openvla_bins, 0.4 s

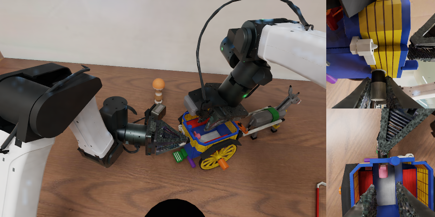R 108 36 541, -40 67 62, -41 -74 53, 22. L 45 85 569, 99 13 -2, 6 -61 -79, 15. Camera 567, 3 -70 -71

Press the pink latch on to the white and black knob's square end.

128 128 128 128 128 127 61 128 128 128 128 128 128 24
